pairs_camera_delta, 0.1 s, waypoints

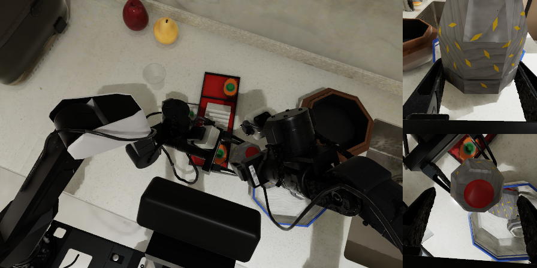R 108 49 578, -25 -7 96, 90 -39 21, 83. L 93 58 652, 94 32 -6, -33 90 -28, 64. Camera 781, 1 -28 -96

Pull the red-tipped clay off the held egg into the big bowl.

R: position x=-6 y=+0 z=+32 rotation rx=-1.4 ry=-0.5 rz=-0.4 grip=+1 | L: position x=+0 y=-1 z=+0 rotation rx=+0.1 ry=-0.5 rz=+0.0 grip=-14
